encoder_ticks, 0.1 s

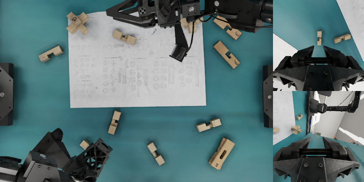R joints -33 16 24 -59 -46 -57, 173 53 210, -11 98 -17, -17 15 97, 49. L joints -28 15 18 -1 58 -167, -181 128 65, -1 1 -100, 77 -64 -1, 39. Camera -4 6 698, 2 0 -100, 1 -100 0
1675,2230,2317,1377,1529,1397,49,1729,2215,2256,2035,2702,144,39

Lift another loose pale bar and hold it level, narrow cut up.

1692,2285,2255,1266,1318,1533,49,1729,2215,2256,2035,2702,144,40
